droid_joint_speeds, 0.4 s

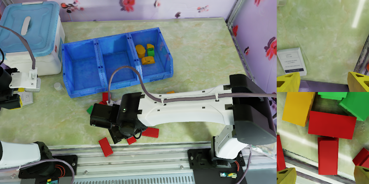R joints 78 99 72 -55 10 53, 98 18 75, 18 9 -98, 41 -91 0, 60. L joints 19 78 74 -86 0 100, 201 372 169, -1 0 -100, -99 -16 1, 51. Camera -106 -15 707, 50 -2 -87, -5 -100 0

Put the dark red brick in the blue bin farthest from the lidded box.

[-0.01, 0.04, -0.04, 0.06, -0.01, -0.01, 0.35, 0.00, 0.00, 0.00, -0.01, 0.00, 0.01, 0.45]
